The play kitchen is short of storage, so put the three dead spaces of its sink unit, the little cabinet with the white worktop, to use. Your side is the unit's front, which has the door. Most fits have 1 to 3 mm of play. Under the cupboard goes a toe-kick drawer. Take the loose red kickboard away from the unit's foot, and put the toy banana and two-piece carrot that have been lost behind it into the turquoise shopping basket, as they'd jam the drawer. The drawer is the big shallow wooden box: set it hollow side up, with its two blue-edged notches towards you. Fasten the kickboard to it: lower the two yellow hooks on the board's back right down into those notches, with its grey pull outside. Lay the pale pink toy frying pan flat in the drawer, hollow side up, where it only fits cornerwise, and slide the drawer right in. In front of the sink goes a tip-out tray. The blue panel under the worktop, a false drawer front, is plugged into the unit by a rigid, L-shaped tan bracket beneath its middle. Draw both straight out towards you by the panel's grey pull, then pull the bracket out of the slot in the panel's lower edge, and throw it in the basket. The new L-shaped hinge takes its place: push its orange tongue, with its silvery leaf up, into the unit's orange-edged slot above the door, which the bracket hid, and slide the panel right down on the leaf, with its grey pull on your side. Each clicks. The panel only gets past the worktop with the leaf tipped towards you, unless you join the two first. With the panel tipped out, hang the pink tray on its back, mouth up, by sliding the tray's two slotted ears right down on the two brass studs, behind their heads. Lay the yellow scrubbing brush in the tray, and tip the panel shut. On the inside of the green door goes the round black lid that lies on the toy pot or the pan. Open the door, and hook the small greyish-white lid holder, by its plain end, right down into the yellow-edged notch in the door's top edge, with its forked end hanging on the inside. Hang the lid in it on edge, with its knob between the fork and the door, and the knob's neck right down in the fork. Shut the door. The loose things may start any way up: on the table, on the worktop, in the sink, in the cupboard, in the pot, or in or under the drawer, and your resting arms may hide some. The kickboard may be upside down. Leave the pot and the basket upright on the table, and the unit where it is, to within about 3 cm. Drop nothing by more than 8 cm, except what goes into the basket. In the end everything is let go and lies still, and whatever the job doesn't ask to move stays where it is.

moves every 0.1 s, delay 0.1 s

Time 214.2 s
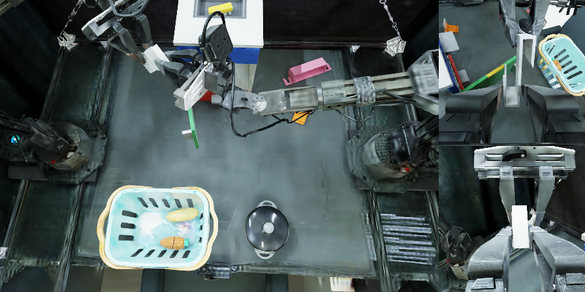C570 R468609338415501552551519584015 L461618343551569448550525583027

hold
hold
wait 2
L494492506
L488484511
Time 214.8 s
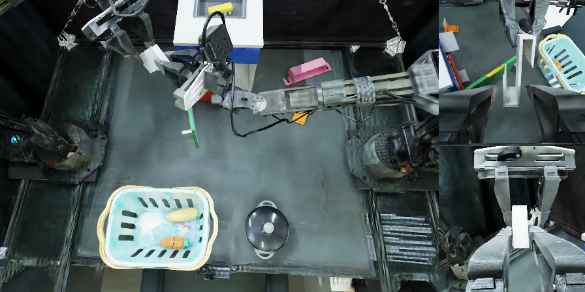C570 R468609338415501552551519584015 L461618343551569448550525583034

L485480515
L484480516
R507507495497505496490 L490487510
R515515490494510491490 L495494506
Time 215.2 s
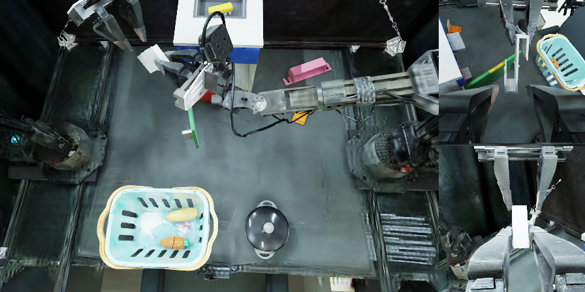C570 R469609338415501553553519583015 L457612347551569448550525583034

R519520483491513488490 L499498502
R521520476489513487490
R523519477488514487490
R524521479488514487490
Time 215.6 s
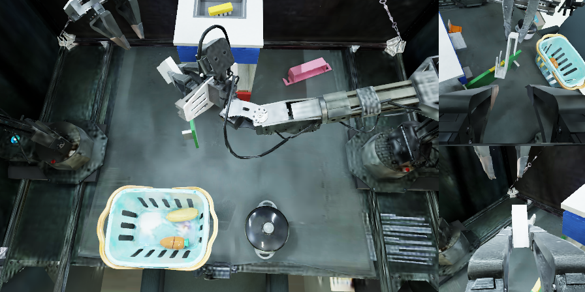C570 R475617335427519566568515571015 L456611348551569448550525583034

R522522480489514487490
R521524481490514486490
R516524485489514486490
R511524490489515487490
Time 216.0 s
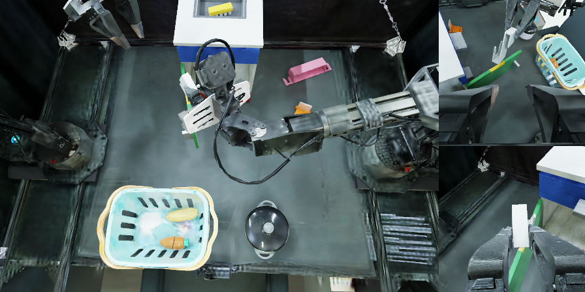C570 R483624330445539574583511555015 L456611348551569448550525583034

R503523499488515489490
R497524505487515489490
R492520511488514491490
R491516517490513493490
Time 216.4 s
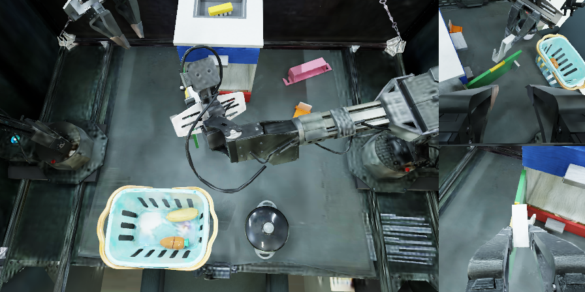C570 R484633329466556576592504538015 L456611348551569449550525583034

R491512516492510496490
R493507510494507498490
R494505507496505498490
R495504505496504498490
